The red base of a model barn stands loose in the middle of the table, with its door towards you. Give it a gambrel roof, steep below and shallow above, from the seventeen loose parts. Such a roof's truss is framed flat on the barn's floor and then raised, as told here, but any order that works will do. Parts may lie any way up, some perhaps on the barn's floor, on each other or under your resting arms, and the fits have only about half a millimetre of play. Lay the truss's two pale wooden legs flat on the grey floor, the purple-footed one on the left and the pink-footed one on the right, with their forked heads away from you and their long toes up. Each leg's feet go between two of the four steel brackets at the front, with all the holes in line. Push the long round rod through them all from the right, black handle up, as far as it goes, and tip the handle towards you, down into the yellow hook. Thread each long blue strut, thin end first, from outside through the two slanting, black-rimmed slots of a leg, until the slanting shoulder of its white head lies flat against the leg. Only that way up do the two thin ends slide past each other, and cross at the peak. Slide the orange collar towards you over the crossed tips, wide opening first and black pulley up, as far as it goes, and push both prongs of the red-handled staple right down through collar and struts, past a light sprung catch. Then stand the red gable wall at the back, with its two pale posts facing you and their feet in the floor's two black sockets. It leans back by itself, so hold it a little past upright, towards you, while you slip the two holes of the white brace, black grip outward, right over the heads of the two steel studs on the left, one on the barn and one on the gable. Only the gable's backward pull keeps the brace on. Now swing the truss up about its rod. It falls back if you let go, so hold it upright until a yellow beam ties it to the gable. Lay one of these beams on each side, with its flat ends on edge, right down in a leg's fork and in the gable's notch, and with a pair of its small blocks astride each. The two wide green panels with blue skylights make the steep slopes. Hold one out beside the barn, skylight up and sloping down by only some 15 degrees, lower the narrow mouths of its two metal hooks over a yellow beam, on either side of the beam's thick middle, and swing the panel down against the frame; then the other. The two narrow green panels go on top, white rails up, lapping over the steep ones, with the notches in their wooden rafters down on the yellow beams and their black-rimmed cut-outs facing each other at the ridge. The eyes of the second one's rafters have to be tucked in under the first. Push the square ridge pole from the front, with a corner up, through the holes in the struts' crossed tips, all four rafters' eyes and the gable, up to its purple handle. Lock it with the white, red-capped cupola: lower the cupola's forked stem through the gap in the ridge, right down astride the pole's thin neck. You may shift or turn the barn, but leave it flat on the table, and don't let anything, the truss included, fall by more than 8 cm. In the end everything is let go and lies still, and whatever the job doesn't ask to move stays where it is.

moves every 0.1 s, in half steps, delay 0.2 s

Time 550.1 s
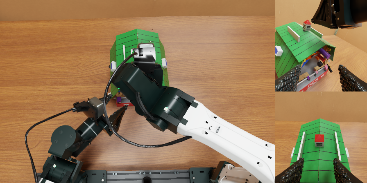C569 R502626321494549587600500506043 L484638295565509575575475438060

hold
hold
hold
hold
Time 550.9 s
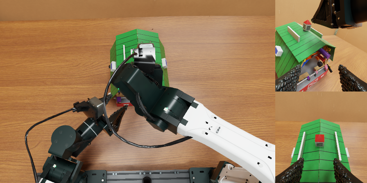C569 R502626321494549587600500507043 L484638295565509575575475438060

hold
hold
hold
hold
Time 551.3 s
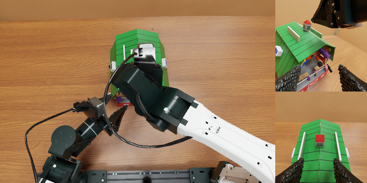C569 R502625321494549587600500507043 L484638295565509575575475438060

done
